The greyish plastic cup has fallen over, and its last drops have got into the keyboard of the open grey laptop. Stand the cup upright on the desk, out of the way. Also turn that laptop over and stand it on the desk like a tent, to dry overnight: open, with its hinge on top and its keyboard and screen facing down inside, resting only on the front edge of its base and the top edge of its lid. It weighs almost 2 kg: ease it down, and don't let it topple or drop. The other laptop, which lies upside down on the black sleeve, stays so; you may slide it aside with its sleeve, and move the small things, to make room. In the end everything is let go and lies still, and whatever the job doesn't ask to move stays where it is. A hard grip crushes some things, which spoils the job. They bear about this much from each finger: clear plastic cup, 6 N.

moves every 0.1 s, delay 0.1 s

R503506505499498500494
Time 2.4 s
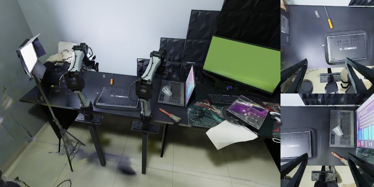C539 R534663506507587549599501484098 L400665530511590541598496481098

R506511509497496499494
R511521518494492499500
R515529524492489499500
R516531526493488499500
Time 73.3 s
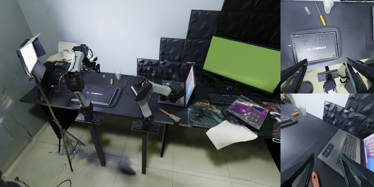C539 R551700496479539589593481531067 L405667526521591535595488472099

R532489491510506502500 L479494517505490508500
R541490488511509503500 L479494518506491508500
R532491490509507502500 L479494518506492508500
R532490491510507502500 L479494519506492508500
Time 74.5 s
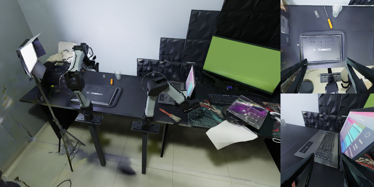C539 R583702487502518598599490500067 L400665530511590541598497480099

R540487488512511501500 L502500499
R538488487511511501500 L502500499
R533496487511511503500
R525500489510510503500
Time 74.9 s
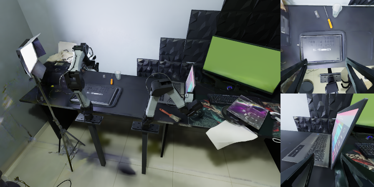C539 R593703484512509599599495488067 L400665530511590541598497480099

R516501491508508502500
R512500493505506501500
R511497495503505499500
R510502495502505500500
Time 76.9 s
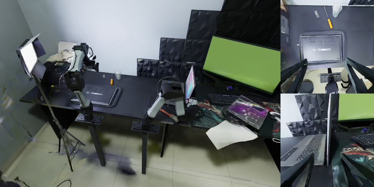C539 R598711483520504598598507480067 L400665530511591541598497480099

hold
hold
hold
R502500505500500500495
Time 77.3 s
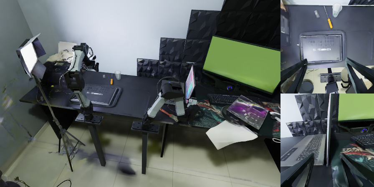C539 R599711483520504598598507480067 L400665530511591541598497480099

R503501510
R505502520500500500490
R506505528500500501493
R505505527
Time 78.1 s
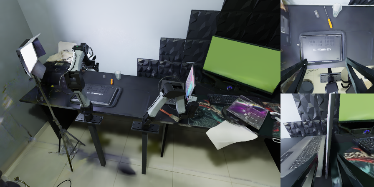C539 R602711493520504598598506480048 L400665530511591541598497480099

R504504514
R502505511
R501505510500500501493
R501505511500500501493
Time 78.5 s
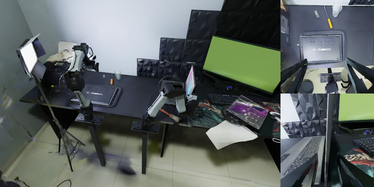C539 R603711496521504598598506479044 L400665530511591541598497480099

R501505512
R501504511
R500504508500500500460
R500504505500500501460
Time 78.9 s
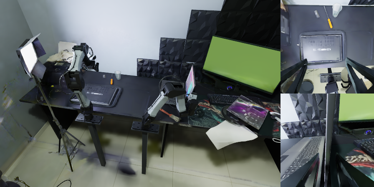C539 R603712498521503598598506479017 L400665530511591541598497480099

R499504504500500501483
R500505504499500498495
R500505504499500496495
R500504503499500496495
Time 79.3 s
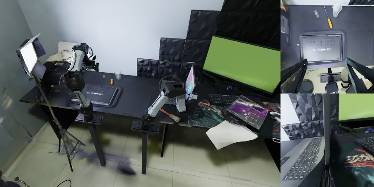C539 R603712498520503598597511480006 L400665530511591541598497480099

R500504503499500496495
R500504503499500496495
R500504503499500496495
R500504503499500496495
R500504503499500496495
R500504503499500496495
R500504503499500496495
R500504503499500496495
R500504503498500496495
R499504503498500495495
R497500504497500494495
R495496504496500492495
R492488503495500489495
R489479503494500487495
R486469502495500483495
R485458501496499480495
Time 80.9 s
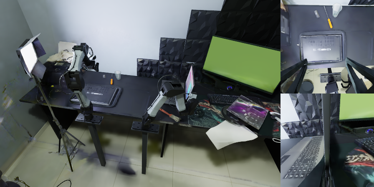C539 R601711498521508598597508479006 L400665530511591541598497480099

R483449499497498475495
R482442497497497470495
R479437495498496464495
R477434494498495461495
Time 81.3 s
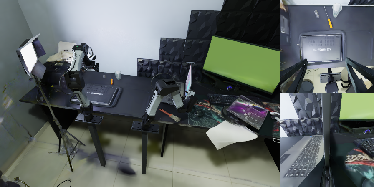C539 R597705498523512596597500477006 L400665530511591541598497480099

R473434492498494460495
R471433490499494459495
R468433490499494458495
R466433491499494458495
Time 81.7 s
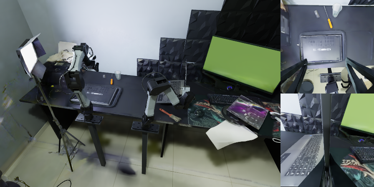C539 R590697497525513596595478479006 L400665530511591541598497480099

R464434493499494458495
R461435495499494457495
R458438499499494456495
R455441502499494455495
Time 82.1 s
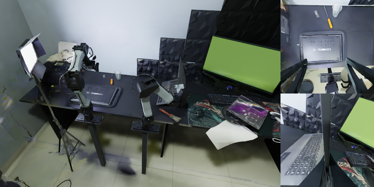C539 R581689495527514595589458481006 L400665530511591541598497480099

R452445506499494455495
R450449508498494455495
R449454509498494455495
R448459510499493456495
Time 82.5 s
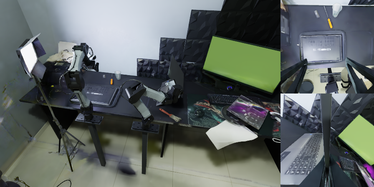C539 R569682497530512595575436484006 L400665530511591541598497480099

R460465507500493464495
R458468508501491466495
R452470510502490466495
R456472509502490468495
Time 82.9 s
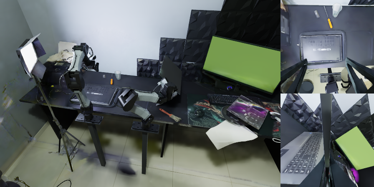C539 R561680499532510594559420488006 L400665530511591541598497480099

R452475510502488469495
R448480511502487469495
R440484513501486466495
R435488514500484466495
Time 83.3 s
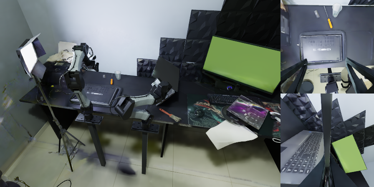C539 R551678502533506594539408492005 L400665530511591541598497480099

R435494514499483468496
R436499514499483471495
R450500510500484480495
R451502510500483482495
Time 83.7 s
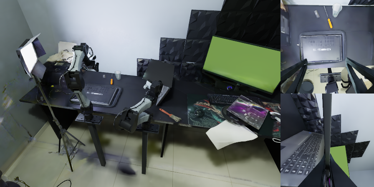C539 R537678505527502596510400499006 L400665530511591541598497480099

R449503509501483483495
R453503508502483486495
R450507509501481486495
R448510509500481487495
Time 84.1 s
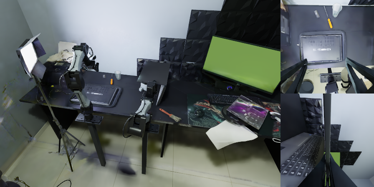C539 R529679507522501598493400503006 L400665530511591541598497480099

R454510508500482490495
R452514508499481490495
R451517508499481491495
R457516507499483494495
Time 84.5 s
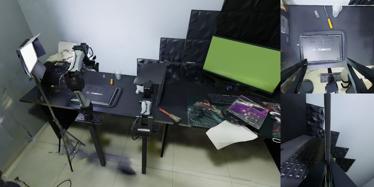C539 R519682510514501599476403505006 L400665530511591541598497480099

R455520507497482494495
R454524507496482495495
R450531508494481493495
R449535508493481493494
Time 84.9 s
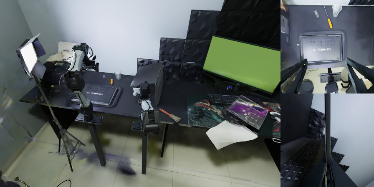C539 R511686512508504600461408507006 L400665530511591541598497480099

R500500500500500500495
R500500500500500500495
R507492493502501507494
R506493493501501508495
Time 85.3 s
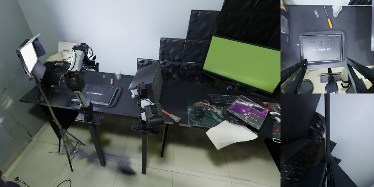C539 R508688513506506600455411508006 L400665530511591541598497480099

R502496495501500507495
R503496497501501506495
R503496497502501506495
R502496497502501506495
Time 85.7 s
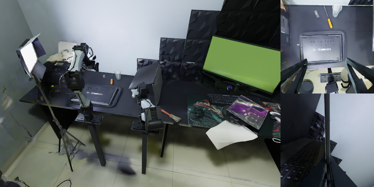C539 R508688513506507600455411509006 L400665530511591541598497480099

R501496497502501506495
R501495497502501505495
R500497498502502504495
R497497499502501503495
R492499501501501502495
R489499502502500503495
R484500503502499503495
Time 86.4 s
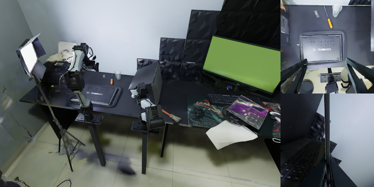C539 R506689513506509599451413511006 L400665530511591541598497480099

R482502504501497505495
R480503504501496507495
R479504505501495509495
R478506505500495509495
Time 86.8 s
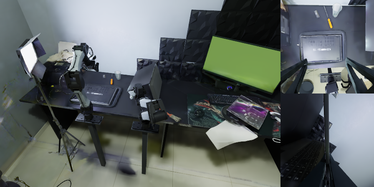C539 R501692514506512599446417513006 L400665530511591541598497480099

R477509505499494509495
R477510504498493509495
R478511504497493508495
R480511503497494508495
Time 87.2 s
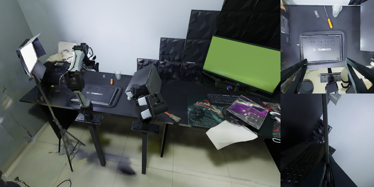C539 R495696516503515599443419514006 L400665530511591541598497480099

R481512503497494508495
R483512503497495508494
R487513502496496508494
R492508501497498509494
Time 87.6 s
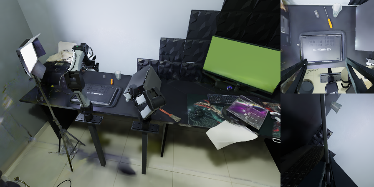C539 R490701517499520598440421515007 L400665530511591541598497480099

R493508501497498509494
R493509501497498509494
R493510501497498508494
R495508500497499509494
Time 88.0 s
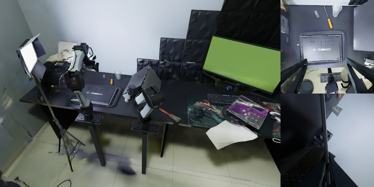C539 R487703518497522598439422516007 L400665530511591541598497480099

R496508500497499509494
R496508500497499509494
R497508500497499509494
R498507499497500509494
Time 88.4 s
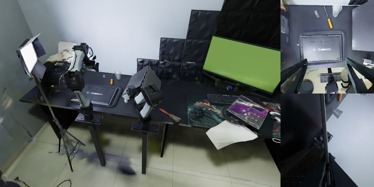C539 R486705518496524597438423516007 L400665530511591541598497480099

R499505499498501509494
R500503499499501509494
R502501500499501510494
R503498500500502510494
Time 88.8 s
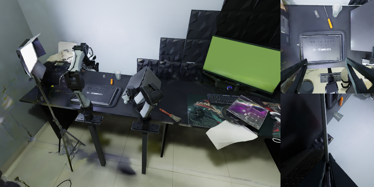C539 R484707517494527596436425517007 L400665530511591541598497480099

R504497500501503511494
R504495501501503511494
R505495501502503511494
R504495501502503511494
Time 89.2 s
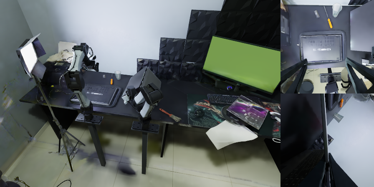C539 R484707517493527596436425517007 L400665530511591541598497480099

R504495501502503511494
R506499500502503511494
R508503500502503511494
R508503500502504510494
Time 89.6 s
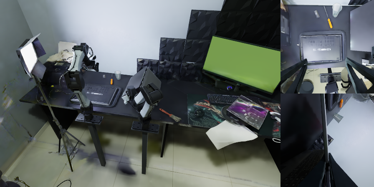C539 R484707517492527596437424516007 L400665530511591541598497480099

R510507500501505510494
R513509499500505509494
R515511499500506509494
R516511498499506508494
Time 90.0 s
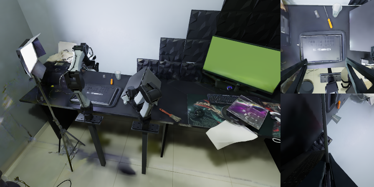C539 R483708518489525596438423513007 L400665530511591541598497480099

R519513498499507508494
R521516497498508507494
R522516498498509507494
R524512499498510507495
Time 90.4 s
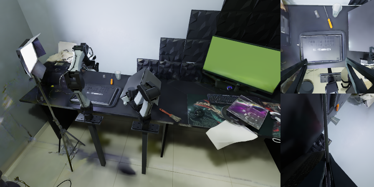C539 R482710517486525596438422511006 L400665530511591541598497480099

R524505501500511507494
R524498503502513508494
R524497504502513508494
R524497504502514508494
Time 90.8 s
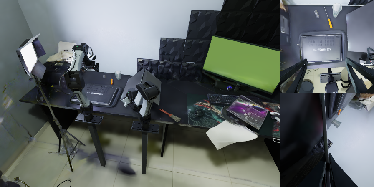C539 R482713516484528595437423512007 L400665530511591541598497480099

R524497504502514508494
R525497504502514508494
R525496504502514508494
R519495502502511508494
R514494501501509508494
R511493500501507508494
R508492499501506508494
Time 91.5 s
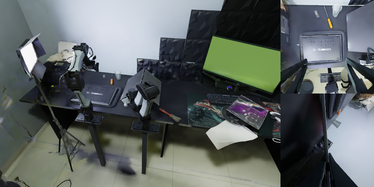C539 R482713516484528595437423512007 L400665530511591541598497480099

R505492499501505509494
R502491499502504509494
R499490499502503509494
R496489498502502510494
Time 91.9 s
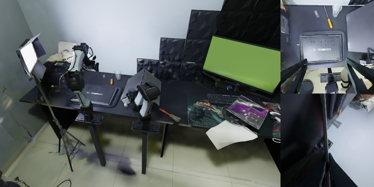C539 R482713516484529594437423513007 L400665530511591541598497480099

R497489499502502510494
R498489499502502510530
R498489500502502510530
R498489500502502507521
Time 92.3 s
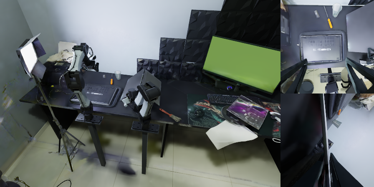C539 R482712515484528595442420513035 L400665530511591541598497480099

R497494500501500503500
R497496500
R496497500
R496498500
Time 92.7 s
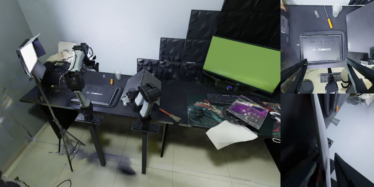C539 R482711515484526595444418513036 L400665530511591541598497480099

R497499500
R499500500
hold
hold
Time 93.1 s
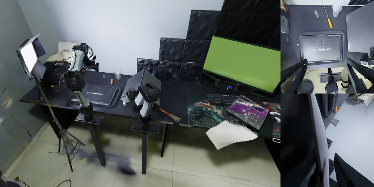C539 R481711515483526595444418513036 L400665530511591541598497480099

hold
hold
R501503497499501499532
R503507494497502499532
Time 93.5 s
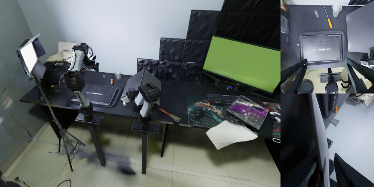C539 R481711515483527595444418513051 L400665530511591541598497480099

R505513486493504499516
R508519479490506499500
R507519472489506499500
R508521470489506499500
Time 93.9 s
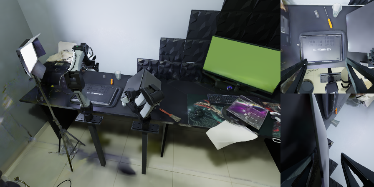C539 R480710511484529594445418516067 L400665530511591541598497480099

R509522474490506498500
R507519477492504499500
R502515479494502500500
R499509483496500501500
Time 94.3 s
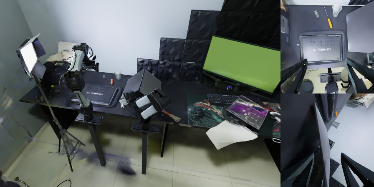C539 R478710504483532593447417519067 L400665530511591541598497480099

R499506488498499501500
R504509493
R505510496
R505511497497502499500
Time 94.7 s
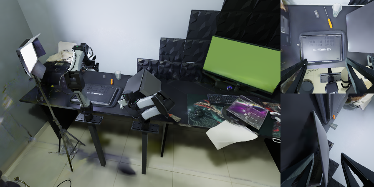C539 R476709502480531593449416518067 L400665530511591541598497480099

R505511497497502499500
R505511497498501499500
R504510498
R504509498
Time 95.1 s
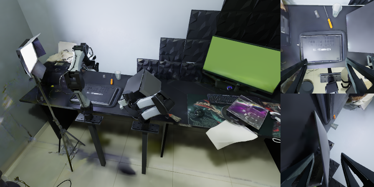C539 R477710501481533592448417519067 L400665530511591541598497480099

R502505499
hold
hold
hold
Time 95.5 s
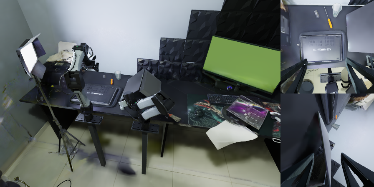C539 R477712501481534592448417520067 L400665530511591541598497480099

hold
hold
hold
hold
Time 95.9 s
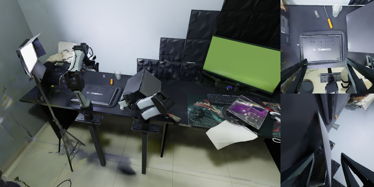C539 R477711501481533592448417520067 L400665530511591541598497480099

hold
hold
hold
hold
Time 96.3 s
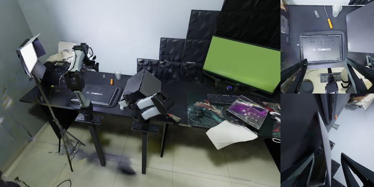C539 R477711501481533592448417520067 L400665530511591541598497480099

hold
hold
hold
hold
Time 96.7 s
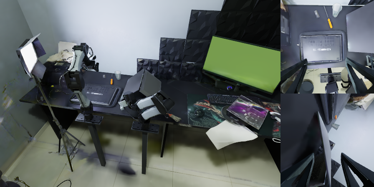C539 R477711501481533592448417520067 L400665530511591541598497480099

hold
hold
hold
